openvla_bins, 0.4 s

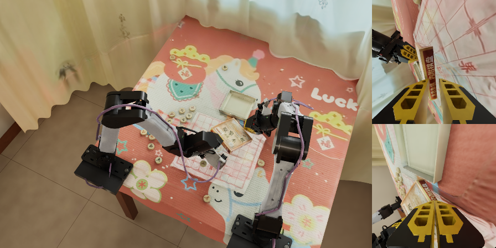R 245 14 1394, -65 19 73, 69 54 48, 0. L 123 73 1331, 64 -8 76, -53 68 51, 17. Camera 1223, 0 -52 -85

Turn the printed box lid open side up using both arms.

127 128 127 128 128 127 0 136 118 121 148 155 112 79
